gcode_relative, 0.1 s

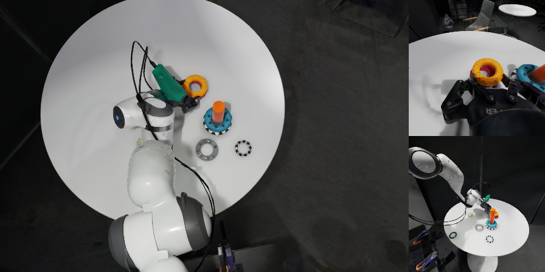R 774 -123 52, 36 -68 -64, -88 -47 1, 77. Camera 323 -88 1294, 21 -4 -98, -20 -98 -1

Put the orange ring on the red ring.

G91 G1 X-0.1 Y-0.2 Z-2.3 A0.0 B0.0 C0.0 S36.5
